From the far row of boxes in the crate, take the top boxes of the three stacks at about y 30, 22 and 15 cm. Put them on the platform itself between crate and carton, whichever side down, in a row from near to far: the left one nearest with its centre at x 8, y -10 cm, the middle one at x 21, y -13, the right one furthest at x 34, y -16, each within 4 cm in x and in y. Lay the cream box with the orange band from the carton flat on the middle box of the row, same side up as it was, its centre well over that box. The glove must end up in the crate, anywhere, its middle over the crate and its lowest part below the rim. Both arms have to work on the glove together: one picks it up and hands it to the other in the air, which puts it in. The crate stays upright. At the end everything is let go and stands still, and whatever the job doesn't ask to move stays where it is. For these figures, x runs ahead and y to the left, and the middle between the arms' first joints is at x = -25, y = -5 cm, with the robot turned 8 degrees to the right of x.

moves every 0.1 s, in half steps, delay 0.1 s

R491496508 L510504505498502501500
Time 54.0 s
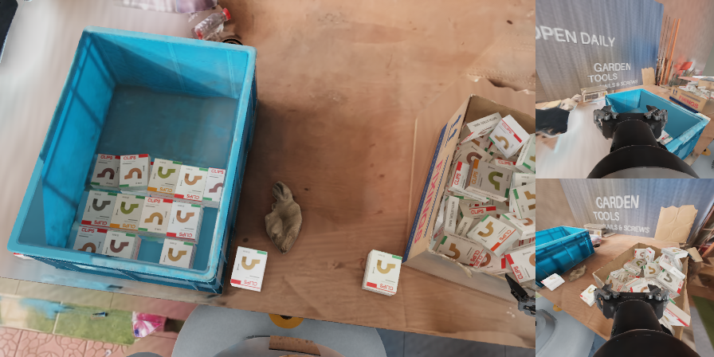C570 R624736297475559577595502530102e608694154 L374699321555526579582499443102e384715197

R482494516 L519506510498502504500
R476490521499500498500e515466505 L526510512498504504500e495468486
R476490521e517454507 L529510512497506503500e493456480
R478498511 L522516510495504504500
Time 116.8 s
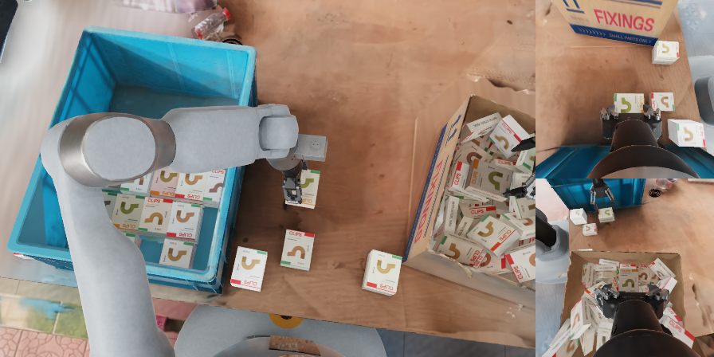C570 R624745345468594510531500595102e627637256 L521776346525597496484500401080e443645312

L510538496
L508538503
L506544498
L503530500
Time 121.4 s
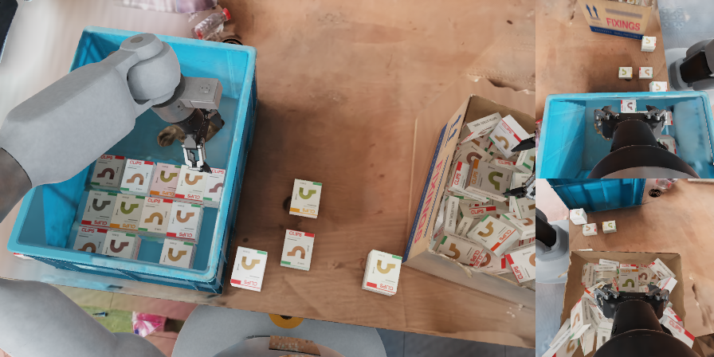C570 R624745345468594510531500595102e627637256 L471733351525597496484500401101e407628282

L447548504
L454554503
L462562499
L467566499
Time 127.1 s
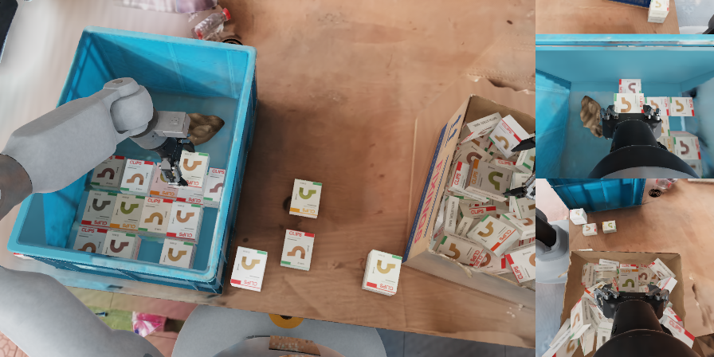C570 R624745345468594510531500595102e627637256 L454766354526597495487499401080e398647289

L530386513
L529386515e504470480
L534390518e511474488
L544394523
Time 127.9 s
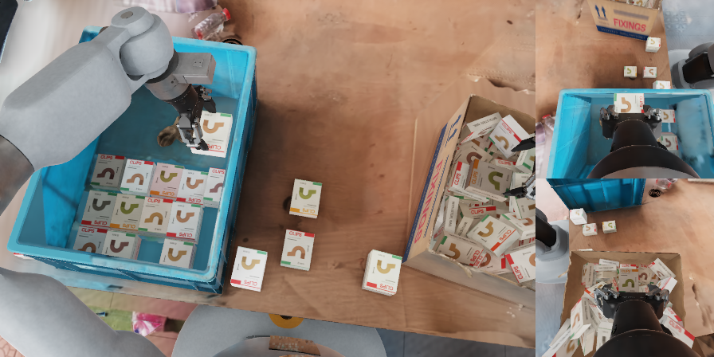C570 R624745345468594510531500595102e627637256 L472727360526596496486499401080e407633287

L562486522
L565492523
L566498524501502502490
L565504526
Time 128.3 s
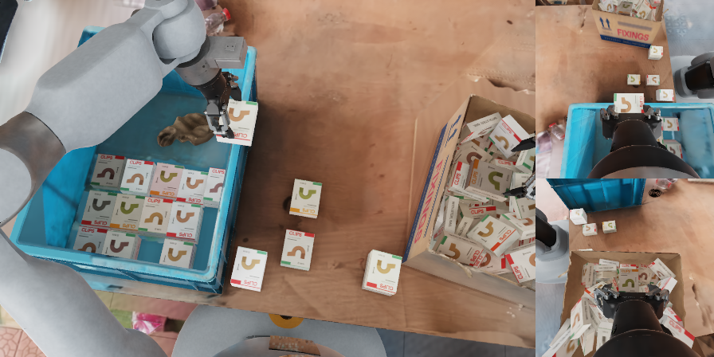C570 R624745345468594510531500595102e627637256 L485723364526596496486500401080e417632293

L565512523
L562518522
L561528521
L561534521e557512532
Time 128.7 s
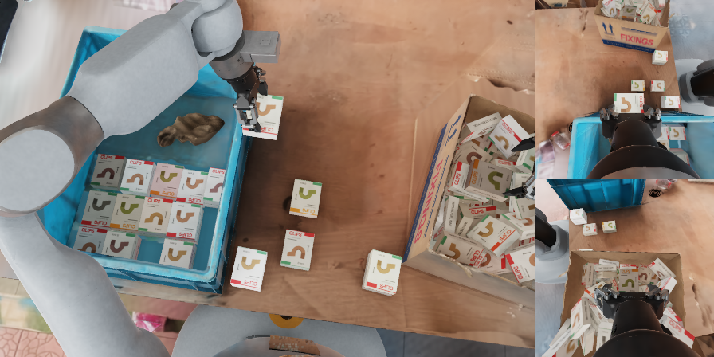C570 R624745345468594510531500595102e627637256 L498726369526597496485500401080e427633300

L556542518e552516532
L544550517498502501490
L539558514
L539560514
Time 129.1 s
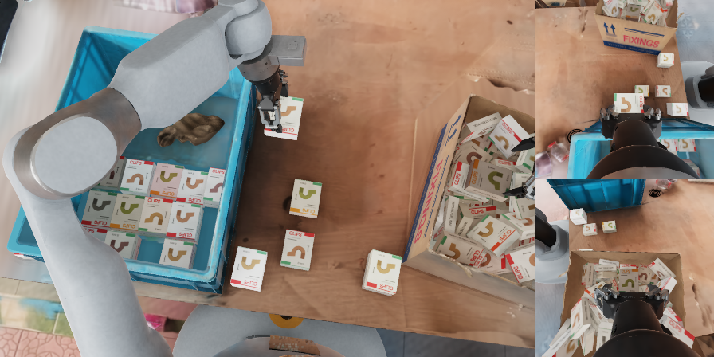C570 R624745345468594510531500595102e627637256 L509734372526597496484500401080e436637306

L533562511
L529564509
L528566507
L529568506
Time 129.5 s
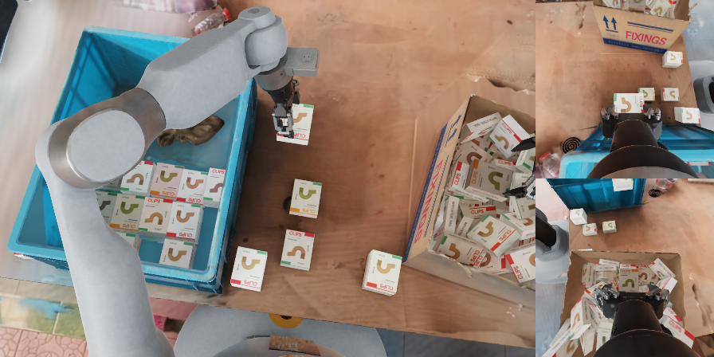C570 R624745345468594510531500595102e627637256 L515747374526597496484500401080e442644312

L528568505
L528568505e514554525
L528566507e514558525
L531566508
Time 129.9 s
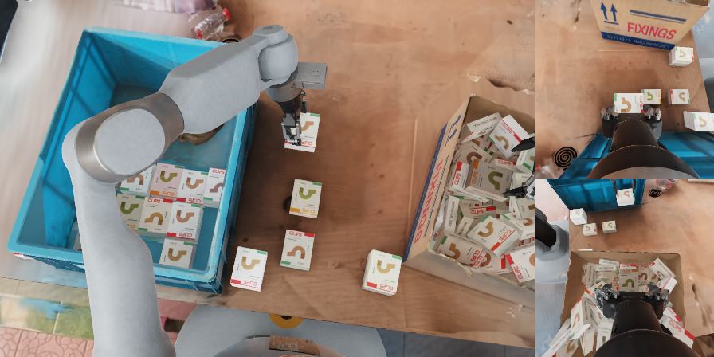C570 R624745345468594510531500595102e627637256 L520760376525597495484499401080e446652316

L528566507
L528566507
L525568507
L522568507e518562514
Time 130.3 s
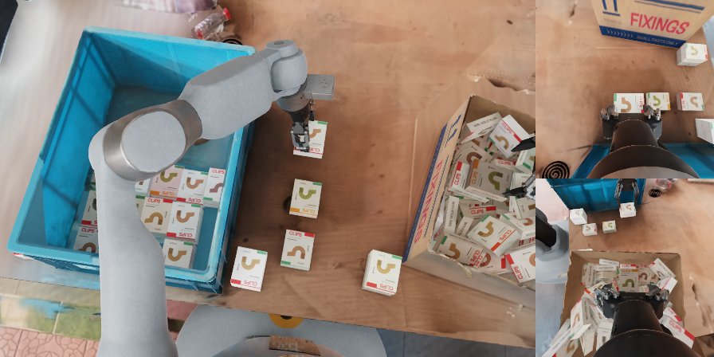C570 R624745345468594510531500595102e627637256 L526773377526596495484499401080e451662320

L511544504e504546510
L513536499
L510538505
L508544501
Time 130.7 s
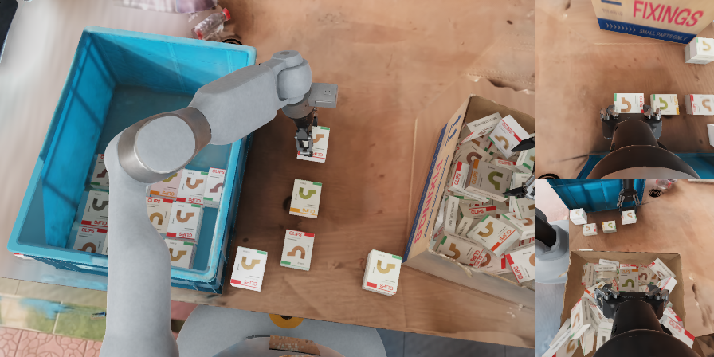C570 R624745345468594510531500595102e627637256 L528782379526596495484499401080e453671322

L507530499
L501524502e497528503
L500524503e494530502
L505522496
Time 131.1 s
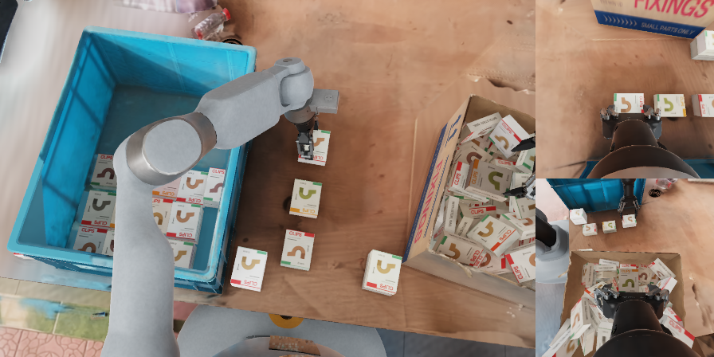C570 R624745345468594510531500595102e627637256 L529788379525597496484500401080e454676323

L502518499
L501516502
L503516500
L504514499
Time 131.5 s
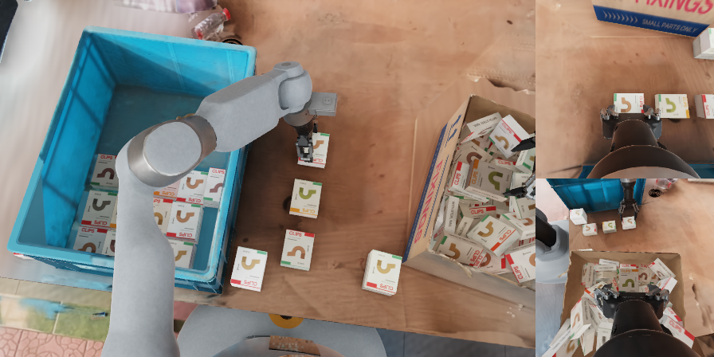C570 R624745345468594510531500595102e627637256 L529791379526597495484499401080e454679323

L502514499
L500512500
L500508500500502500522e496514501
L500504500500502500522e496512501
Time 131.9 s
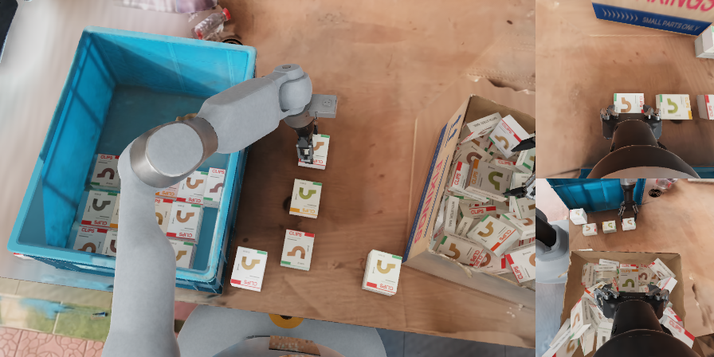C570 R624745345468594510531500595102e627637256 L529793379526597495484499401081e454680323

L504502499499500498519
L500502500500500500506
hold
hold
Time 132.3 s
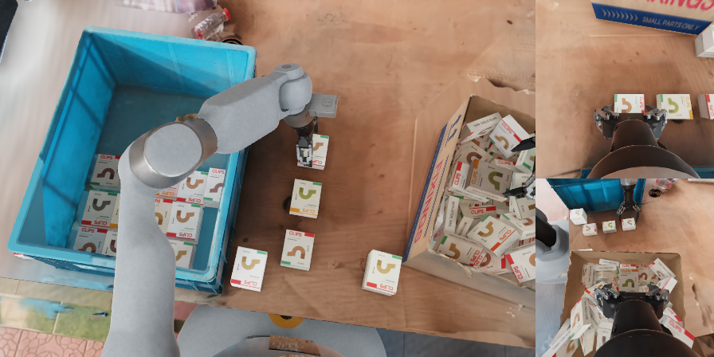C570 R624745345468594510531500595102e627637257 L529793379526596495484499401101e454681323

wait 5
R497510500500502500488 L500488500
R494518502500502500488 L500476500
R492522499500502500491 L500468503
R492522499 L500466503
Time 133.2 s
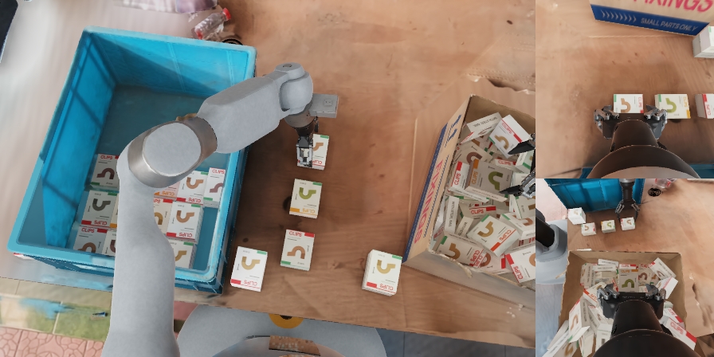C570 R624747345469594511532499595091e627637257 L529791378525597495483499401101e454680323

R492522499 L503466500
R496518498 L503474500
R497514500 L502474499
R496512501 L500470497
